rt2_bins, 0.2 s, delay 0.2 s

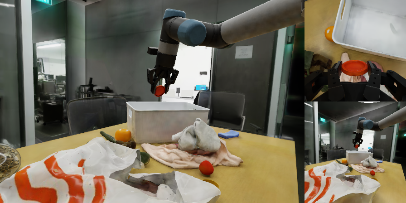R 642 -112 254, 31 -14 -94, -31 -95 4, 48. Camera 107 493 301, 68 -72 -12, -72 -69 4

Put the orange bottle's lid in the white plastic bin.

0 165 75 73 128 124 114 230
